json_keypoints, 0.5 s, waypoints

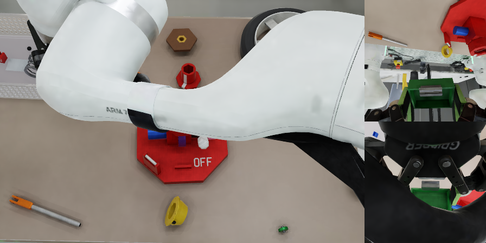R 415 175 248, 24 10 -97, 35 -94 -1, 69. L 436 182 237, -66 -25 -70, 35 -94 0, 68. Camera -13 -8 861, 47 2 -88, 2 -100 -1
{"right": {"points": [386.6, 162.6, 364.1, 399.6, 216.0, 248.6, 430.6, 133.0, 247.7]}, "left": {"points": [515.7, 212.7, 321.7, 451.5, 141.1, 237.6, 420.4, 223.4, 237.2]}}

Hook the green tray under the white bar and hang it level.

{"right": {"points": [386.9, 161.9, 363.8, 406.6, 197.2, 248.2, 424.4, 151.4, 247.7]}, "left": {"points": [515.5, 212.0, 321.9, 453.1, 135.3, 237.6, 417.9, 228.2, 237.7]}}
